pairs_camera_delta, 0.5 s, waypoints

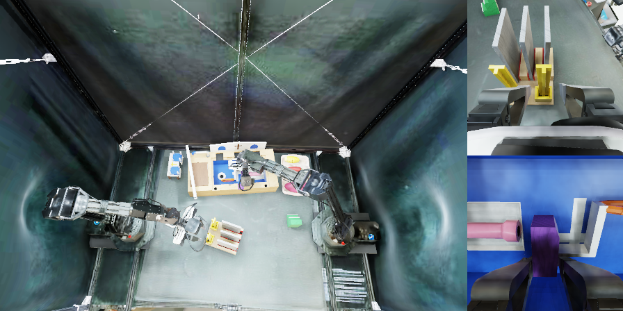R 48 62 1308, -3 30 95, -100 6 -5, 24. L -133 324 1063, 65 52 55, -32 85 -42, 38. Camera 1249, 3 -43 -90

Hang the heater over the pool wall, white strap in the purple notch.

R: position x=+7 y=-40 z=-109 rotation rx=+0.0 ry=-0.3 rz=-0.4 grip=-24 | L: rotation rx=-0.1 ry=+0.1 rz=+0.0 grip=+1
